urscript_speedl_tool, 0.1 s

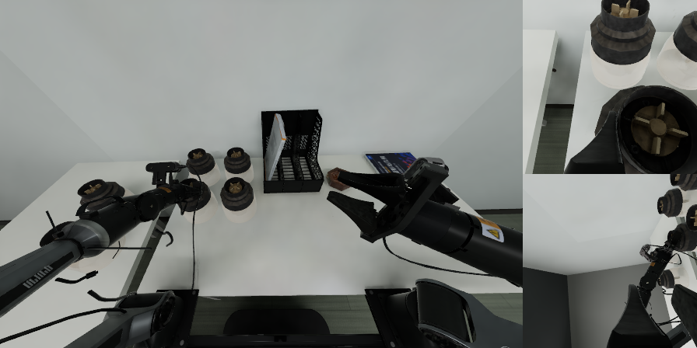R 120 189 143, -84 -1 54, -10 98 -14, 36. L -268 396 317, -3 65 76, 100 0 3, 76. Camera 539, -2 73 68, 100 3 0

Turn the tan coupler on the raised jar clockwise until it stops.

speedl(in_tool([-0.002, 0.004, 0.003, -0.02, 0.00, 1.66]), a=5) # right
rq_move(162) # right
speedl(in_tool([0.138, -0.012, -0.234, 0.01, -0.12, -0.20]), a=5) # left
rq_move(108) # left
